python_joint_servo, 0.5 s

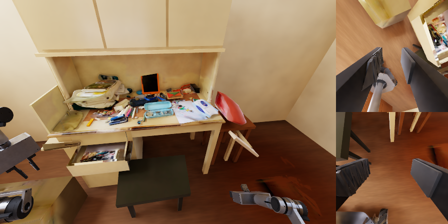R joints 118 -91 -58 -79 10 53 -9, 615 -399 -186, 51 1 -86, 0 -100 -1, 72. L joints 22 67 -118 -84 -4 134 -54, 594 601 79, 0 1 -100, 89 -47 0, 33. Base. Camera 252 -1 627, 82 0 -57, 0 -100 0
right.servo_j([2.067, -1.581, -1.021, -1.377, 0.175, 0.927, -0.164])
right.gripper.move(0.072)
left.servo_j([0.387, 1.164, -2.064, -1.473, -0.067, 2.334, -0.938])
left.gripper.move(0.033)
base.move(0.000, 0.000, 0.000)

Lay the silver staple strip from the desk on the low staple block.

base.move(0.025, -0.005, -0.043)
